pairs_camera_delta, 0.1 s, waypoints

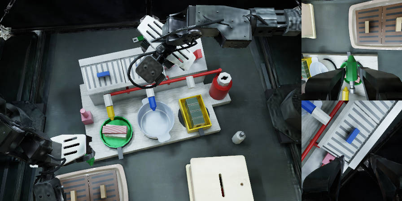R 4 -122 671, -37 14 92, -76 -61 -21, 38. L -160 138 632, 40 36 84, -91 27 32, 21. Camera 805, -2 -42 -91

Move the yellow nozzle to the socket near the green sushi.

R: position x=-22 y=+33 z=-2 rotation rx=+1.4 ry=-2.9 rz=-9.1 grip=+1 | L: position x=-28 y=+16 z=+16 rotation rx=+1.5 ry=-1.1 rz=+0.8 grip=-21
